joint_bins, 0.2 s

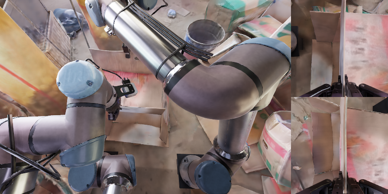R joints -51 -121 -57 -103 105 -49, 550 117 463, -31 9 -95, -95 3 31, 5. L joints -86 -47 -129 -83 89 97, 259 129 454, 18 -2 -98, 98 -4 18, 6. Camera 82 0 945, 42 3 -91, 3 -100 -1

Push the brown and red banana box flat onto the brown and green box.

130 125 131 128 128 130 0 138 131 126 127 126 138 0
